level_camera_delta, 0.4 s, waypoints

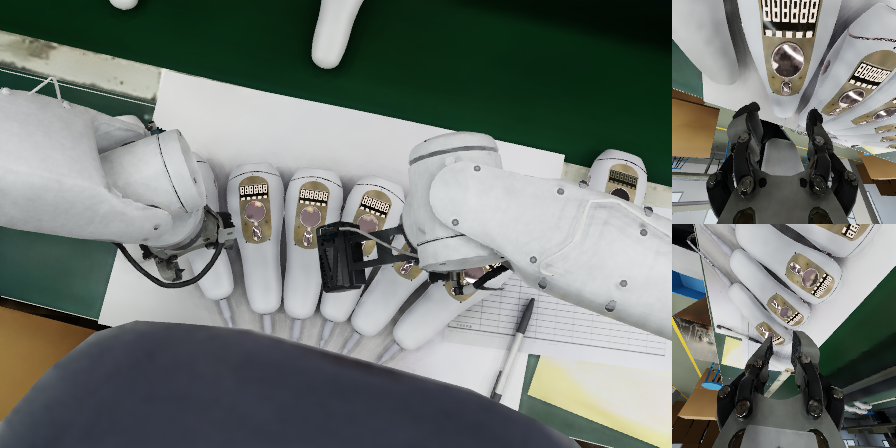R 102 828 112, 0 100 0, -13 0 99, 25. L -166 904 114, 4 99 -11, 93 0 36, 59. Camera 974, 0 99 16, 100 0 0

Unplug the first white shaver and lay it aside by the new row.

R483506492505475499499 L501527498500500499499
